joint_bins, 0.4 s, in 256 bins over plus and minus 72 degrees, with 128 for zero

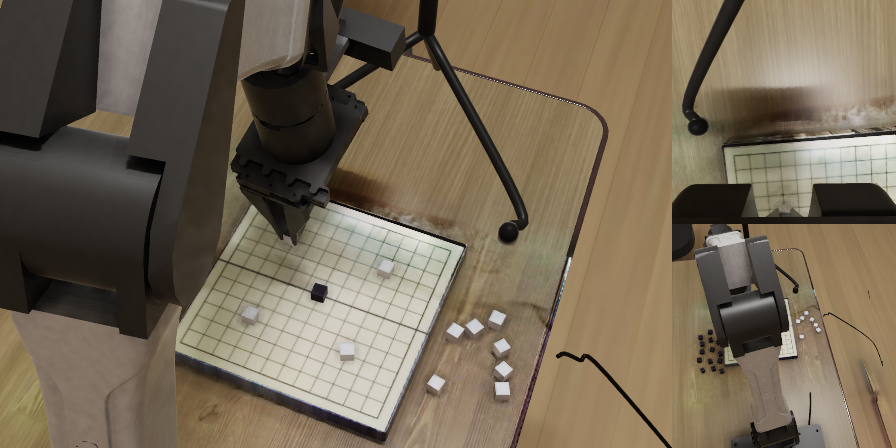R joints 8 107 73 -43 3 13, 343 47 42, 23 -3 -97, -10 -99 0, 8. Camera -99 -167 697, 56 22 -80, 36 -93 0

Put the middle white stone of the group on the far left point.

128 128 128 128 128 128 14
